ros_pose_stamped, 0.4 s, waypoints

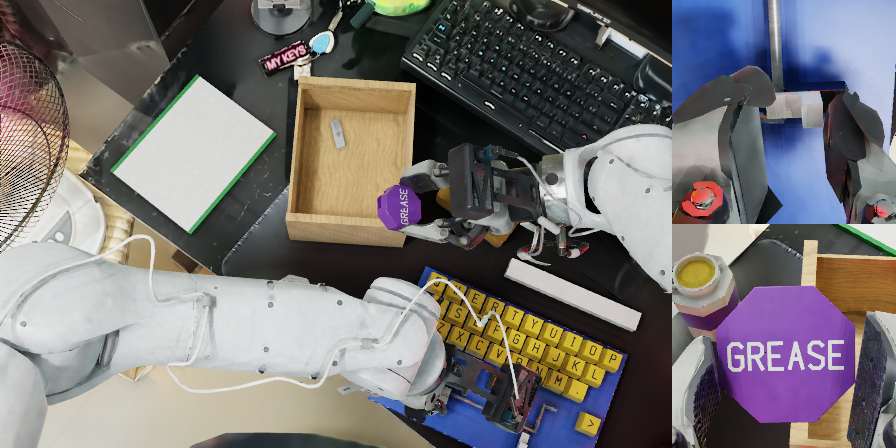R 453 -29 192, -17 92 -35, 98 18 0, 49. L 271 -112 48, -10 -35 -93, -97 25 1, 18. Camera 186 4 1079, 25 4 -97, 17 -98 0
right_pose: {position: {x: 0.4533, y: -0.0291, z: 0.1925}, orientation: {x: -0.528, y: -0.628, z: -0.366, w: 0.440}}
right_gripper: {position: 0.0491}
left_pose: {position: {x: 0.2709, y: -0.1120, z: 0.0479}, orientation: {x: 0.601, y: -0.778, z: 0.110, w: 0.150}}
left_gripper: {position: 0.0175}

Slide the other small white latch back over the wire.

right_gripper: {position: 0.0375}
left_pose: {position: {x: 0.2527, y: -0.1532, z: 0.0605}, orientation: {x: 0.600, y: -0.777, z: 0.114, w: 0.151}}
left_gripper: {position: 0.0180}
